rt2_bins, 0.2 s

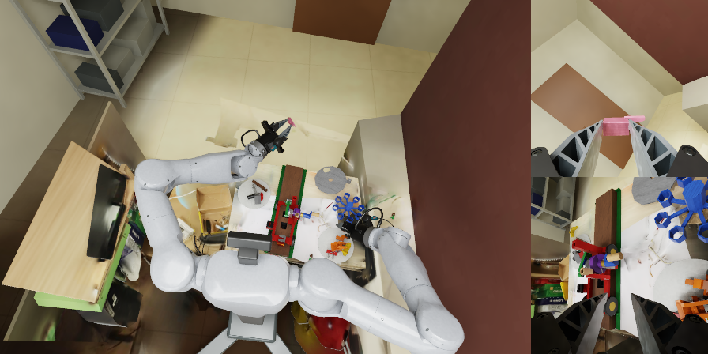R 285 -320 198, 43 53 -73, -9 -78 -62, 23. L 599 -72 415, 80 -60 6, -36 -55 -76, 25. Camera -155 -47 1355, 48 3 -88, 10 -99 2

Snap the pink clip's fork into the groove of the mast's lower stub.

0 128 128 128 128 128 128 182 123 122 130 133 122 119 255
